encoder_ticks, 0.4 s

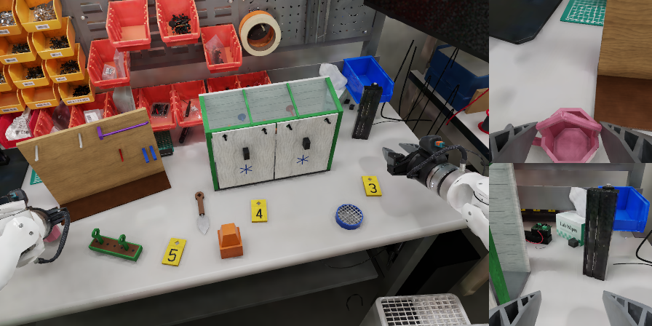R joints 25 3 -33 -101 85 11 3, 579 -402 152, 93 19 -33, 20 -98 0, 46. L joints -22 -2 26 -109 -124 26 56, 498 499 83, 61 35 -71, 46 -89 -5, 44. Camera -8 10 774, 69 -3 -73, -8 -100 -3
2333,2081,1677,898,3020,2170,2083,46,1798,2031,2340,810,642,2348,2686,44

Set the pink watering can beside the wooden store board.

2333,2081,1677,898,3020,2170,2083,45,1812,2041,2353,809,665,2333,2663,0
